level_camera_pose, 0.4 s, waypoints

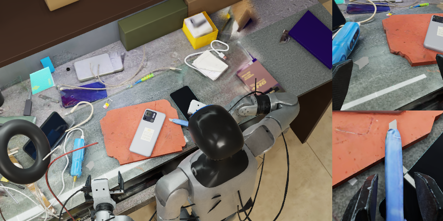R 80 1410 693, -68 70 20, 29 2 96, 34. L -187 1349 485, -8 26 96, 99 -4 10, 82. Camera 1431, 0 88 47, 100 0 0
R520852423432570520529502596034 L453837371492526596599496510082

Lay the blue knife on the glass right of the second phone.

R520852424432570520529502596000
